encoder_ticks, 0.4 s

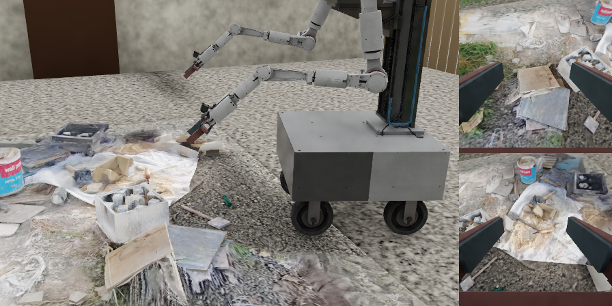R joints 111 -79 -87 -78 16 52 -7, 710 -395 542, 74 1 -67, 1 -100 -2, 78. L joints -80 -88 101 -102 14 45 -18, 646 407 497, 75 2 -66, 2 -100 -1, 78. Torso joints 344. Base. Camera 541 1913 995, -2 -94 -34, -100 2 0
3311,1155,1063,1157,2230,2644,1965,78,1133,1045,3198,884,2203,2565,1847,78,344,0,0,2048

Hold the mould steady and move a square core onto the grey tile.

3311,1155,1063,1157,2230,2644,1965,78,1133,1045,3198,884,2202,2565,1847,78,344,20,5,2028
